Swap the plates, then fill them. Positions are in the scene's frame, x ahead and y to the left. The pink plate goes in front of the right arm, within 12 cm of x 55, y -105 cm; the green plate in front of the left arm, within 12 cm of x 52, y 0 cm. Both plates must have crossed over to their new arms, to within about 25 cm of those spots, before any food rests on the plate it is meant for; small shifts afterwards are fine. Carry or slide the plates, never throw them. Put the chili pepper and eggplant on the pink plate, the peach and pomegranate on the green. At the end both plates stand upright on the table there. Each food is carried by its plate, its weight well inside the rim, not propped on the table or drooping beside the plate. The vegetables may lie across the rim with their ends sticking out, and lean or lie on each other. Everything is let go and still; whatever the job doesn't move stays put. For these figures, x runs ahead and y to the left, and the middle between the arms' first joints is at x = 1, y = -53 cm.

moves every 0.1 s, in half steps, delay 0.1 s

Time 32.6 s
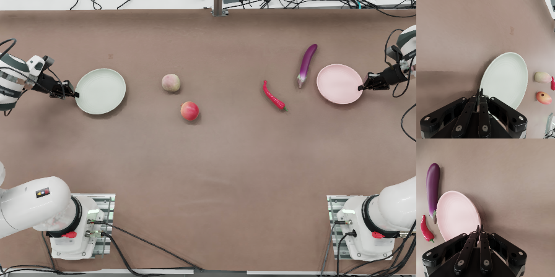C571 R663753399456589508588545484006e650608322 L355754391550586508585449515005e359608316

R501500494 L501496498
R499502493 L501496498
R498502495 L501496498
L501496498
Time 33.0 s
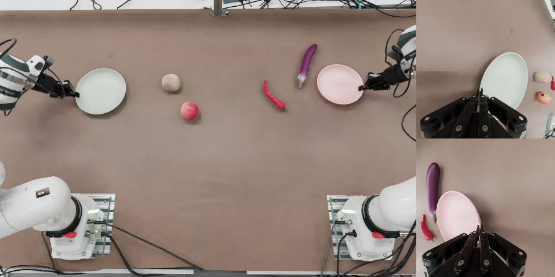C571 R663753399456590508588545484006e650608322 L355754391550586508585449515005e359608316

L501496498
L501496498
L501496498
L501496498
L501496498
L501496498
L501496498
R502500501500500500522 L501496498500500500522
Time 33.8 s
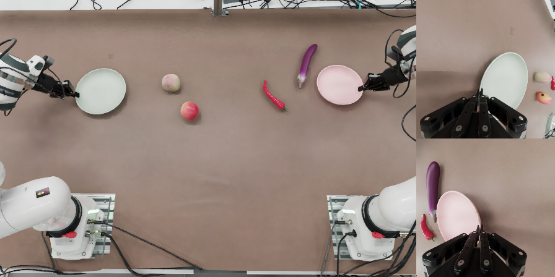C571 R663753398456589508588545484006e650608322 L355754391550586508585449515005e359608316

R502500501500500500522 L501496498500500500522
R502500501500500500522 L501496498500500500522
R502500501500500500509 L500498496500500500509
R516472498 L484472491
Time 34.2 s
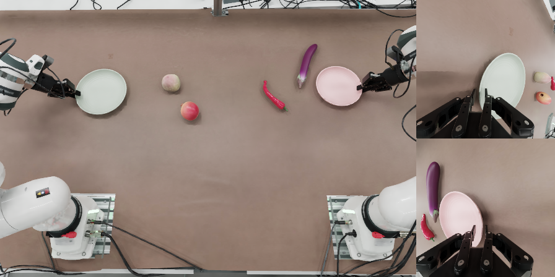C571 R663753398456589508588545484028e650608322 L355754391550586509585449514027e359608315

R528444495 L471446487
R496412489501496498524 L467398485
R456388485503494499524 L470362484
R395404480504480491524 L512370488499518508540
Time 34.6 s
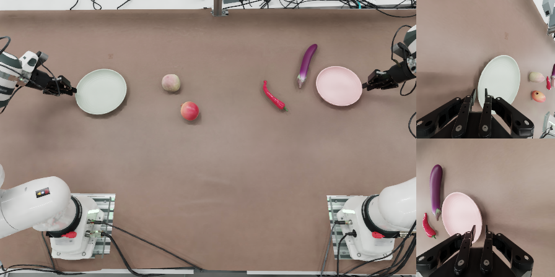C571 R666744398458590507589543485042e649604316 L353743392552585511584447514027e361604310

R350430473505466485510 L554394491502536514540
R327464471507456479500 L595440494507552518540
R320490477510452474500 L619476498508562521540
R327504480510450472500 L626500501510568522533
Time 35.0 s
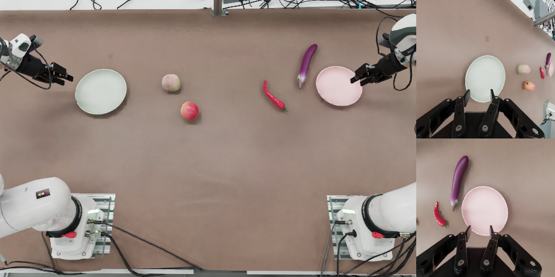C571 R645734395463593502593537501052e643597306 L361728393549587505587451497063e366598302

R334508484510450472500 L618512506514570524519
R339506488510450474500 L611516510516572523506
R339504492511452476500 L606514512516572523500
R339502494511452476500 L605512514518572523500
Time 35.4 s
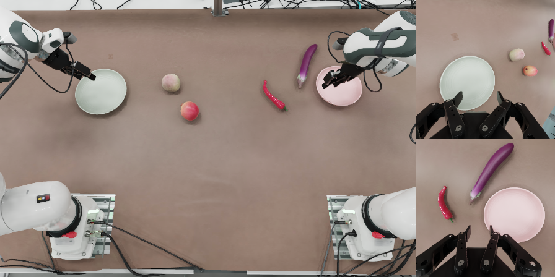C571 R615735391480598497593520532052e635595302 L385727394540591494583461460089e374597302

R338502496511452476500 L606510518519572521500
R334506499511452476500 L608508524519572521500
R332512504511450476500 L610506529519572521500
R336532510506462481500 L609508535519572521500
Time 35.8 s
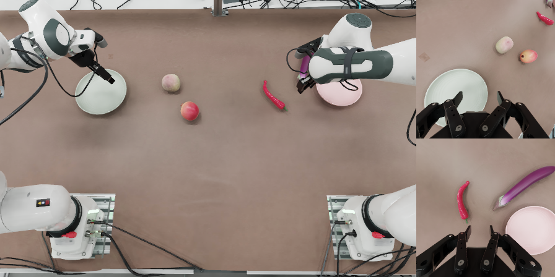C571 R593734387492600498584508553052e628595300 L402728395530595490569471433089e379597303

R343554514504472486500 L612510539518572519500
R392576518500484491500 L614516544518574519500
R435588524498492495500 L617522547518574519500
R473572527 L620526551516572518500
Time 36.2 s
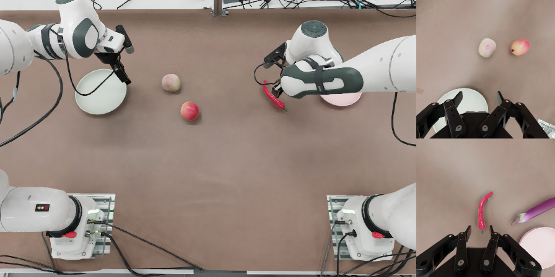C571 R571739385499600501575500566052e620599303 L422725397516598491538486409089e386598304

R487550529 L622528552516572518500
R489528524 L623532552517572516500
R490516522 L624536555517572516500
R491514520 L627548554514558513500
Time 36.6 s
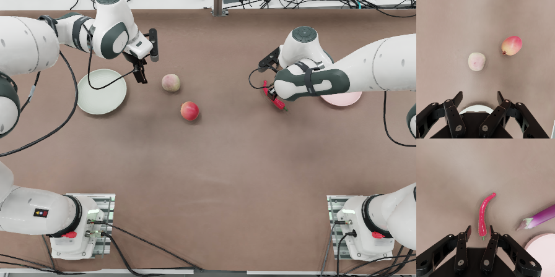C571 R571743386500600500575500566052e616602307 L438726399506600495508495400089e391601308

R494514519 L629560555509544510500
R493516516 L594576548506526507500
R494516513 L559586544503514503500
R492514508 L524572539501506503500
